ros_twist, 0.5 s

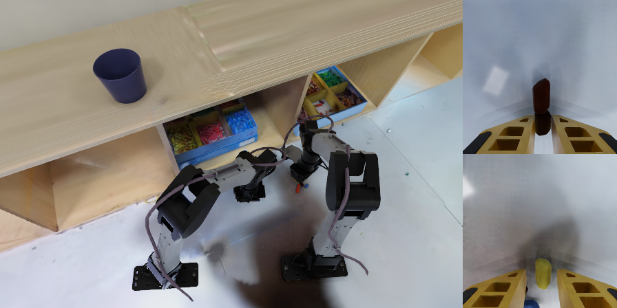R 312 -250 17, -2 0 -100, 62 -78 -1, 22. L 235 -47 16, -2 -3 -100, -1 -100 3, 10. Camera -99 31 913, 50 -3 -86, -6 -100 0

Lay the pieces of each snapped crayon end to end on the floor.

right_twist: {linear: {x: 0.000, y: 0.001, z: -0.002}, angular: {x: 0.00, y: -0.01, z: 0.00}}
right_gripper: {position: 0.023}
left_twist: {linear: {x: -0.001, y: 0.000, z: -0.001}, angular: {x: 0.00, y: 0.01, z: 0.00}}
left_gripper: {position: 0.000}
